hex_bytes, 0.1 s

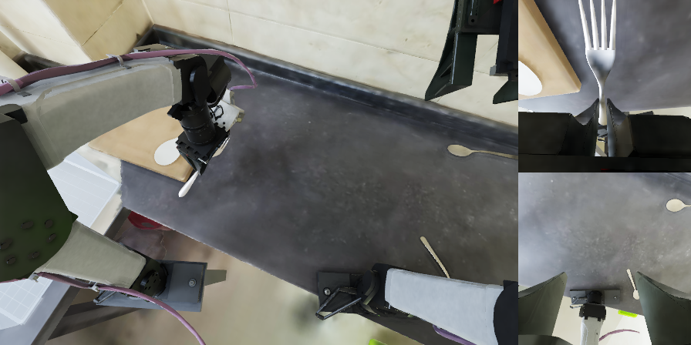R 268 249 220, 3 89 45, 100 1 -8, 87. L -154 484 220, -3 100 -5, 83 0 -56, 8. Camera 548, -3 92 39, 100 4 0

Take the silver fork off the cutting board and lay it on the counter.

80080080080080080000080488C80A800801883FFF
